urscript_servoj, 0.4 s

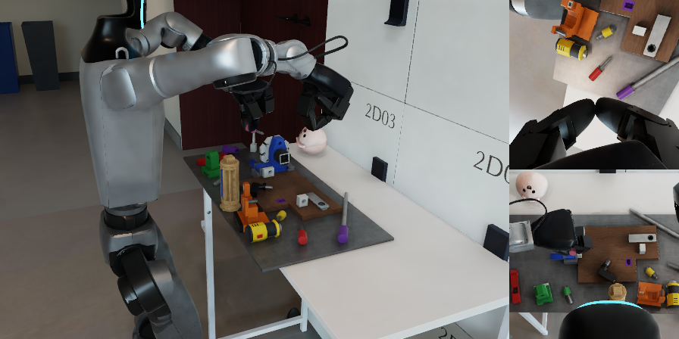R joints -102 -69 95 -13 11 48 33, 333 -164 222, -23 -6 -97, 94 26 -24, 0, tips -13 83 122, -12 91 121, -50 44 58. L joints -97 57 -127 15 18 -34 51, 300 85 149, 5 -23 -97, -2 -97 23, 13, tips 7 74 121, 9 94 127, 46 41 54. Camera -90 -920 514, 34 85 -40, 93 -37 1
servoj([-1.7765, -1.2088, 1.6522, -0.2293, 0.1841, 0.8293, 0.5799]) # right
rq_move(255) # right
set_thumb([-0.013, 0.083, 0.122]) # right
set_index([-0.012, 0.091, 0.121]) # right
set_middle([-0.050, 0.044, 0.058]) # right
servoj([-1.6925, 0.9902, -2.2083, 0.2532, 0.3120, -0.5971, 0.8936]) # left
rq_move(219) # left
set_thumb([0.007, 0.074, 0.121]) # left
set_index([0.009, 0.094, 0.127]) # left
set_middle([0.046, 0.041, 0.054]) # left

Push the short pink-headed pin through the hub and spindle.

set_thumb([-0.013, 0.084, 0.122]) # right
servoj([-1.6971, 1.0389, -2.2298, 0.3584, -0.0710, -0.7584, 0.7212]) # left
rq_move(255) # left
